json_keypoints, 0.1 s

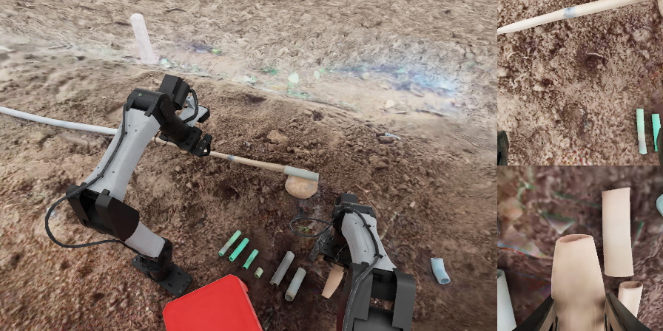R 272 -191 452, -1 -14 -99, 3 -99 14, 33. L 278 313 670, 45 1 -89, 2 -100 -1, 98. Camera -143 -142 1254, 56 35 -75, 53 -85 0
{"right": {"points": [272.5, -174.2, 570.7, 270.6, -165.3, 448.1, 272.4, -217.6, 455.7]}, "left": {"points": [224.6, 311.2, 777.7, 279.6, 253.9, 670.1, 277.2, 371.8, 670.8]}}

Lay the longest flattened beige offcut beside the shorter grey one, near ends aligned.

{"right": {"points": [249.3, -161.6, 559.2, 248.7, -142.4, 438.5, 249.3, -188.8, 440.1]}, "left": {"points": [224.5, 311.1, 777.9, 279.6, 253.5, 670.5, 277.3, 371.7, 671.0]}}
